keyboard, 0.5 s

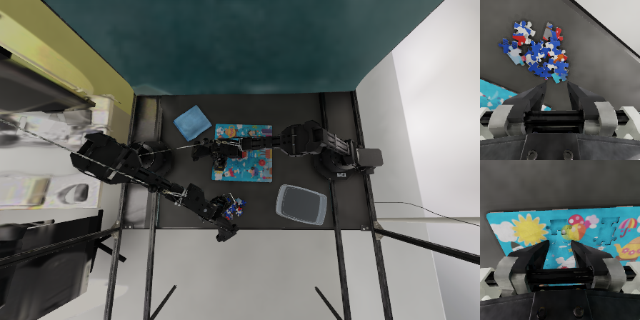R -102 788 166, -1 100 0, 4 0 100, 35. L -110 745 -60, 0 100 0, -86 0 -52, 35. Camera 807, -2 98 20, 100 2 0

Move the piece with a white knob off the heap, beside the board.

R> x1 L> d1 f20 s1 e5 x1
